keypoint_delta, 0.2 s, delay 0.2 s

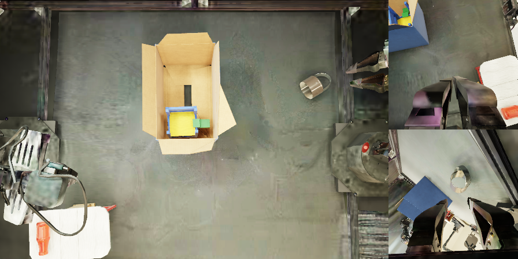R 387 745 209, -75 66 4, 51 61 -61, 33. L -245 589 -31, 47 88 -8, -18 1 -98, 0. Camera 848, -1 99 10, 100 1 0

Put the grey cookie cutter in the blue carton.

R503525497498494511495497498 L500500500500500500500500500
